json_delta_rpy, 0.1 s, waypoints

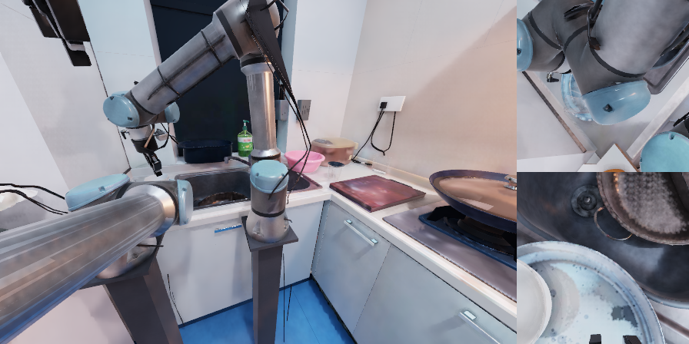R 321 197 338, 24 -4 -97, -82 -54 -18, 17. L -20 169 695, 52 24 -82, -58 -61 -54, 88. Camera -425 -63 607, 89 -25 -38, -26 -97 1

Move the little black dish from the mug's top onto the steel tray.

{"right": {"position": {"x": 19.4, "y": -110.4, "z": 5.7}, "rotation": {"roll": 1.0, "pitch": -2.5, "yaw": -2.5}}, "left": {"position": {"x": 0.4, "y": 0.0, "z": 0.4}, "rotation": {"roll": -0.2, "pitch": 0.2, "yaw": -0.2}}}
